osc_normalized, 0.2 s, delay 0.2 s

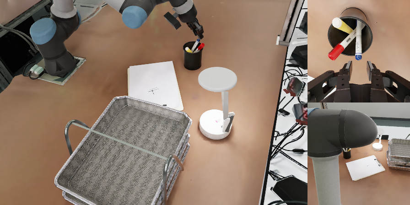R 631 256 146, 29 32 -90, -75 66 0, 30. Camera 884 -623 729, -35 57 -74, 91 41 -10

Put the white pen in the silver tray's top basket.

[-0.001, 0.002, -0.009, 0.000, 0.000, 0.000, 0.30]
